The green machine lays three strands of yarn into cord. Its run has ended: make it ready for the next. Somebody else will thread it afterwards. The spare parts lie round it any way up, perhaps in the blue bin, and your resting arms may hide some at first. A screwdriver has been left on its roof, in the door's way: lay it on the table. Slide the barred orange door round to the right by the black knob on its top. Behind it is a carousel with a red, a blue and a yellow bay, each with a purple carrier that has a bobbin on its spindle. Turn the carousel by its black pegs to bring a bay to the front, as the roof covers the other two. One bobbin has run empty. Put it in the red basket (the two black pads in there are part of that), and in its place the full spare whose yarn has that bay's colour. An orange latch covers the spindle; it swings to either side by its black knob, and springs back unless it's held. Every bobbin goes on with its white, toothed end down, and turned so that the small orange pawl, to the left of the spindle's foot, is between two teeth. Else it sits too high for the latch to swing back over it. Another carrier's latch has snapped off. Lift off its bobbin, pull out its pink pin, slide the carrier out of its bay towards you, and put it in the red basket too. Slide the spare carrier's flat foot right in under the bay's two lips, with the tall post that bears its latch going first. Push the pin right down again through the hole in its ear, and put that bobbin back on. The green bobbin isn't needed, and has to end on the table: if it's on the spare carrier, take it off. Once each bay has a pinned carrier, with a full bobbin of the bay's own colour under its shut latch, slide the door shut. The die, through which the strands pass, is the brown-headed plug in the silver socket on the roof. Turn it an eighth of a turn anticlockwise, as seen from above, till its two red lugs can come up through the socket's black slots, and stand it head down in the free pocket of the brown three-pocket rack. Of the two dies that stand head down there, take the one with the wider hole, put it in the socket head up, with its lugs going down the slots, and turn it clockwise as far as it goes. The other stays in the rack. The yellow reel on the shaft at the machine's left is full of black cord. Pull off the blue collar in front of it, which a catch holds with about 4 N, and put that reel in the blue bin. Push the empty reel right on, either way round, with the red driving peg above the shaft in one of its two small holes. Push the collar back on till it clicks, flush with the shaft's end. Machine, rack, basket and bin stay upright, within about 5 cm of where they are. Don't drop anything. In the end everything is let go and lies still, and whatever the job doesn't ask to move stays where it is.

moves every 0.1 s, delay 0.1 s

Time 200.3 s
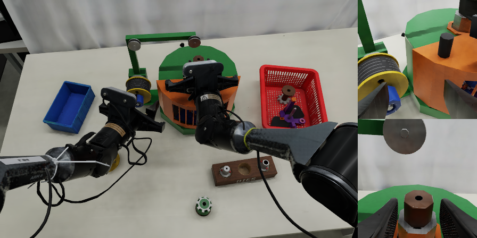C560 R507630371491518598600500509040 L473640348535538586593497463053

R498499507
R498498504
R498498503
R499499503
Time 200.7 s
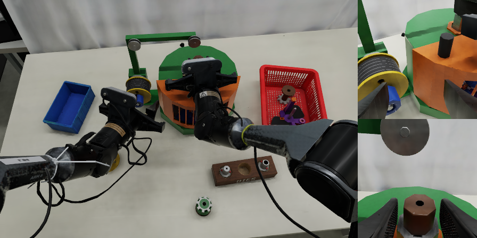C560 R506630373491518598600499509040 L473640348535538586593497463053

R499498503
R499499503
hold
hold
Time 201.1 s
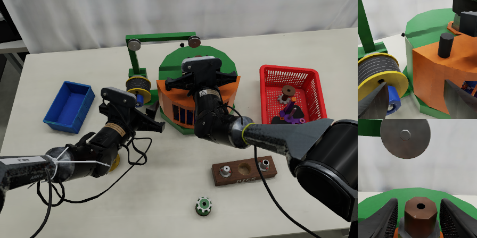C560 R506630374490518598600500510040 L473640348535538586593497463053

hold
hold
R500500500500500501480
R500499500500500501480
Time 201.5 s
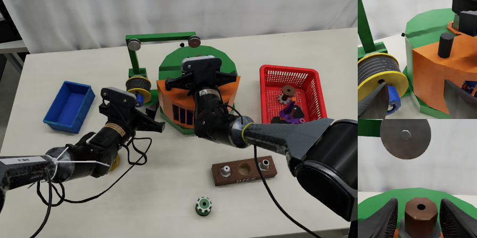C560 R506630374490518598600500510030 L473640348535538586593497463053

R500500500500500500490
R499500499500500500493
R500500499500500500493
R500500499500500500493
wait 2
R499500499500496500490
R499499500500492500490
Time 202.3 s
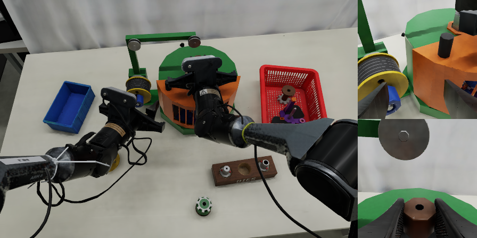C560 R506630374490518598600500510028 L473640348535538586593497463053

R499500499501483500490
R498500499501476500490
R498499499501472499490
R498499499500472499490
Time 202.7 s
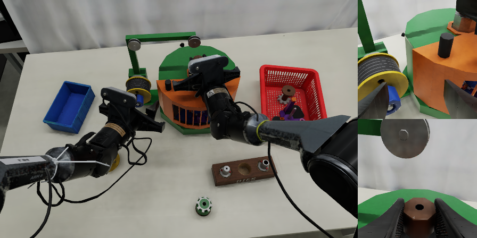C560 R506630374468517593595500532028 L473640348535538586593497463053

R498499499500472499490
R498499499500472500490
R498499499501472500490
R498498499501472500490
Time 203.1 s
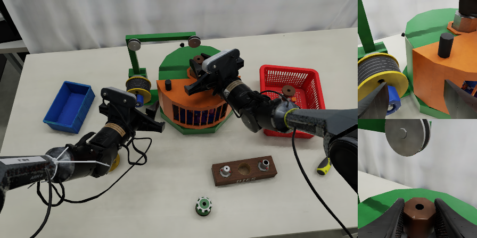C560 R505630374444518581582500557028 L473640348535538586593497463053

R498498498501477500490
R499498499500481500490
R499495500500490501490
R500491500500497502490
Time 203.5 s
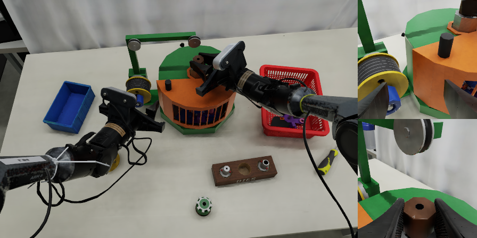C560 R505630373424519563564499577028 L473640348535538586593497463053

R500484501
R500478502
R500474501
R499471501
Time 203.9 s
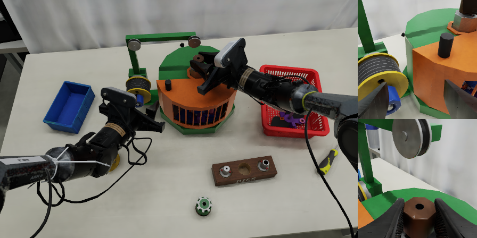C560 R505629373424520562564501577028 L473640348535538586593497463053

R500476501
R500481500
R500484500503500501490
R500486501
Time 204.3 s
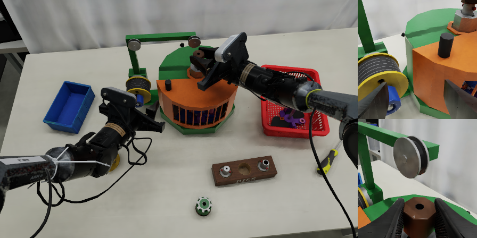C560 R504625373424520562564500577028 L473640348535538586593497463053

R500488501
R500488501
R500489501
R500491501
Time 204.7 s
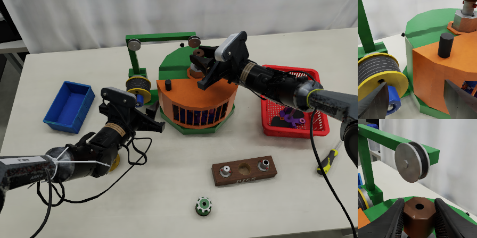C560 R504624373424519562563499577028 L473640348535538586593497463053

R500495500
hold
hold
hold
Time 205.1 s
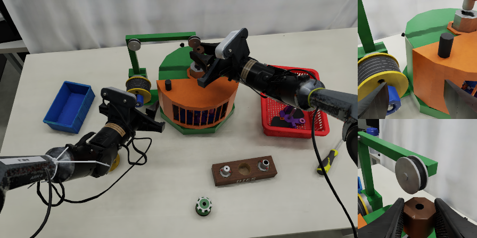C560 R504622373424518563563498577028 L473640348535538586593497463053

R505501494499501501490 L501495497503503503480
R511500488499501501504 L503490493506506506480
R511498481495508502490 L507479483514514513490
R509496477492515503493 L511470475522520519500
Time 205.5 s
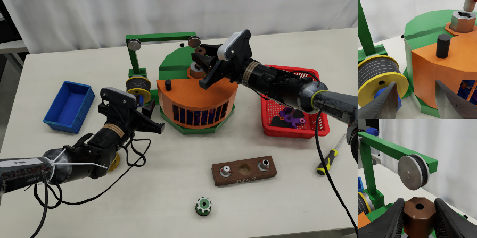C560 R506621371425518564565500576028 L474638347537536586592501460034

R505499478488518503493 L513464466529524524500
R501504480486518503493 L515461461533526525500
R499508477478519505490 L515463455535526525500
R498511472471521508490 L515466452535526525500
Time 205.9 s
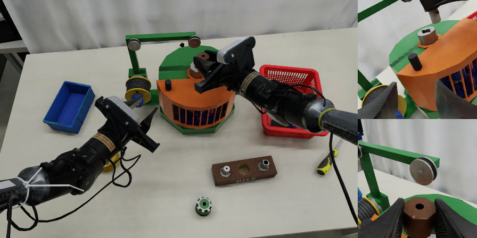C560 R507618364437523574578512562028 L477628336552524582573538443034

R497513468463520512490 L514471448536525524500
R496515464459517515490 L513476446536524523500
R493514463457512519490 L515483457531520518500
R489510463457509522504 L516488468525516514500
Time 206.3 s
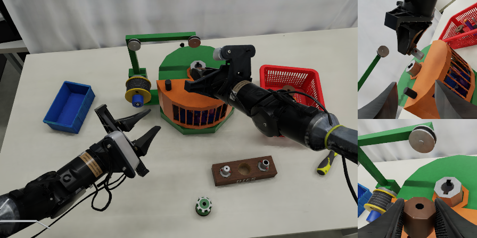C560 R506621354450546573585542532028 L482618320569511571541575448034

R486507464458504526490 L518492487516510508500
R484506464459501528493 L520495499509506503500
R484502465461499530493 L515496502504503500500
R484500465462498531493 L509495503
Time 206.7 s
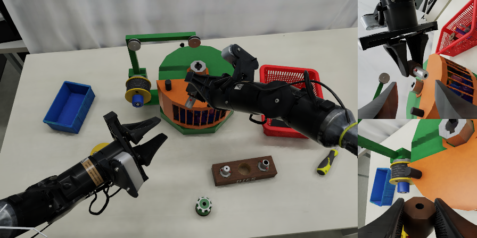C560 R503623342439561551569572496028 L486617315576508564526587458034

R485496469467497532490 L505495502
R486494472469497533490 L504496502
R490495480477497527490 L504496502
R493496486484498521490 L504496501
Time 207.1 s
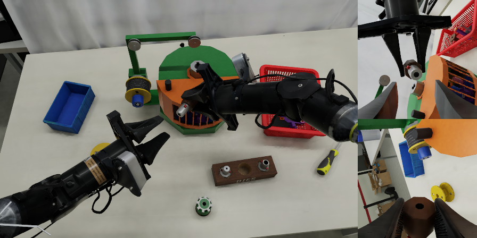C560 R499619334420550531540585466028 L487617315576508564526587459034

R496501492491498511504 L503496501
R498506495495498505500 L502498501
R499508496496498501490
R499509496497497500490
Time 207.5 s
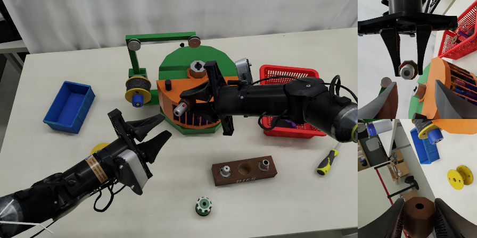C560 R498617332413542527528586458028 L488616316577506564527587459034

R499509496497498500490
R499510496497498500504
R499508497
R499504498499499500490
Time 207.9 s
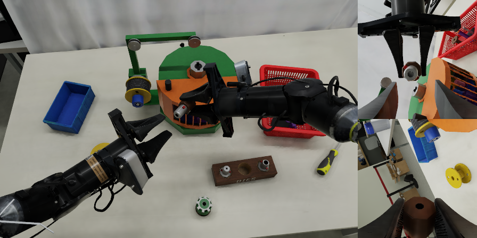C560 R498619331413542526529585457028 L488616316577506564527587459034

R500501499
hold
R500500500500500500504
R500500500500500500490
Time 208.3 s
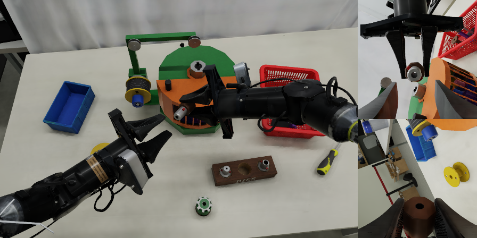C560 R498619331413542525529585456028 L488616316577506564527587459034

R500500500500500500493
R500500500500500500494 L504499504499500501500
R500500500500500500493 L509499508498500501500
L514500512497500501500
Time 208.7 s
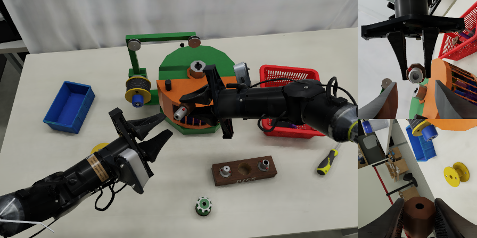C560 R498619331413542525529585456028 L490615317577505564527587460034

L516504515497500502500
L515505514497499502500
L513505512
L507505508
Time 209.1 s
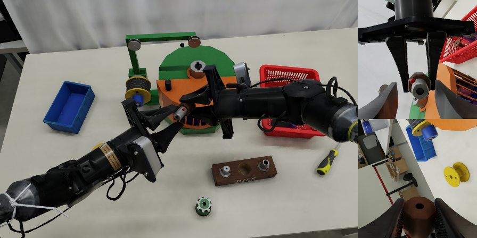C560 R498619331413542525529585456028 L495615321577507563527586458034

L502505504
L500505501
L499504501
L499504501
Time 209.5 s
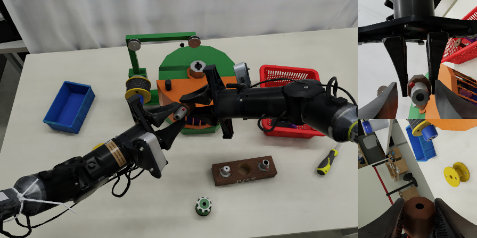C560 R498619331413542525529585456028 L496615322577507564527586457034

L499504501
L499503501
L499502500
hold
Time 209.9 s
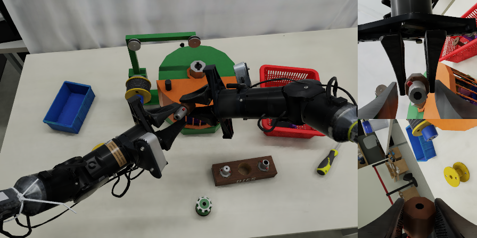C560 R498619331413542525529585456028 L496616322577509564526586457034

hold
hold
L500500500500500500475
L500500500500500500475
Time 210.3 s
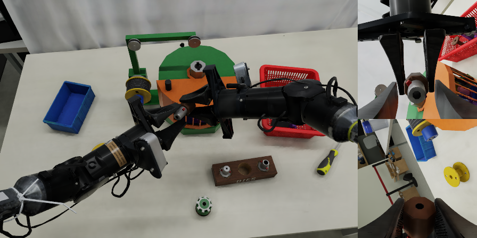C560 R498619331413542525529585456028 L496616323576509564526586457022

L500500500500500500487
L500500500500500500492
L500500500500500500492
L500500500500500500492
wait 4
R500500500500500500518
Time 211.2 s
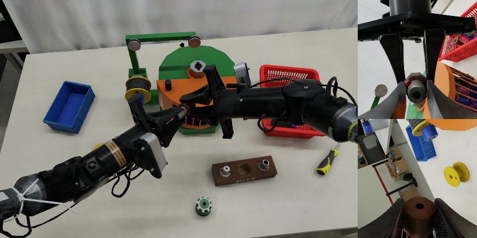C560 R498619331413542525529585456028 L496616323576509564526586457017

R500500500500500500518
R500500500500500500510
hold
hold
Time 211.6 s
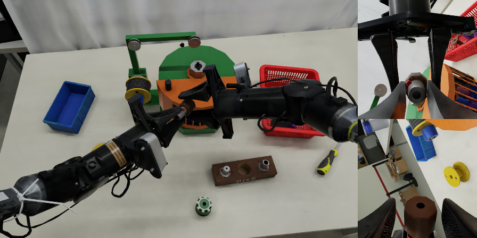C560 R498619331413542525529585456045 L496616323576509564526586457017

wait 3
R506497499
R512494497
R526488494 L506504505496499500490
R537481490501501499500 L511510511491498501490
R551475489501505499500 L528525520477495502490
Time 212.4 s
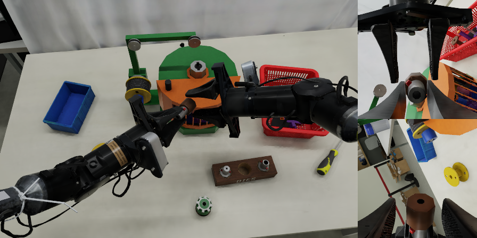C560 R503617331413542526527585455045 L497617323576510564526586455017

R560472489501509500500 L541539526465492503490
R561474487500512499500 L552553518455489504490
R559477485499513499500 L557561507450487505490
R543485485499510498500 L558564487448487507490
